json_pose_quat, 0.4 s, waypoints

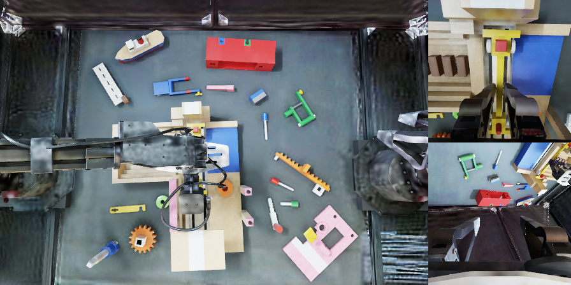R 75 -303 300, 43 57 -70, -46 81 38, 61. L 39 44 81, 0 -1 -100, 7 -100 1, 9. Camera 0 1 699, 12 0 -99, 1 -100 0
{"right": {"position": [0.075, -0.303, 0.300], "rotation": [0.287, -0.169, 0.906, 0.261], "gripper": 0.061}, "left": {"position": [0.039, 0.044, 0.081], "rotation": [0.003, 0.999, 0.033, -0.002], "gripper": 0.009}}

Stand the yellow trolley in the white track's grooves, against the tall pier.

{"right": {"position": [0.076, -0.301, 0.303], "rotation": [0.290, -0.170, 0.905, 0.260]}, "left": {"position": [0.041, 0.046, 0.053], "rotation": [-0.004, 0.999, 0.038, -0.008], "gripper": 0.000}}
